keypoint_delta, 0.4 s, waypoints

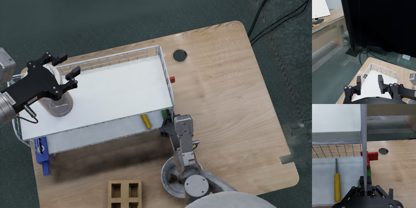R 42 1065 321, -23 35 91, 97 0 24, 4. L -176 701 309, 69 28 67, 70 0 -72, 34. Camera 1217, 0 95 31, 100 0 0

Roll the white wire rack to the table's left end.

R494499497469501492530502508 L500500500500500500500500500
